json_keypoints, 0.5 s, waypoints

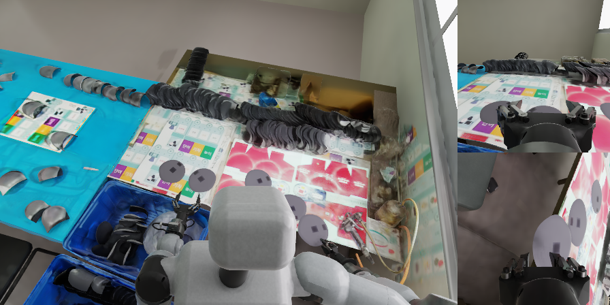R 221 -427 16, 69 23 -69, 65 23 72, 43. L 413 207 176, 95 -14 -27, -14 -99 1, 89. Camera -125 -8 1347, 55 2 -84, 1 -100 -2
{"right": {"points": [138.6, -455.2, 98.7, 200.5, -434.3, -6.7, 241.2, -419.9, 38.6]}, "left": {"points": [298.9, 223.5, 208.6, 405.8, 152.9, 177.0, 420.9, 261.3, 175.7]}}

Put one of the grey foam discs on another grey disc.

{"right": {"points": [156.9, -446.2, 90.9, 224.2, -422.8, -8.2, 253.7, -412.2, 24.7]}}
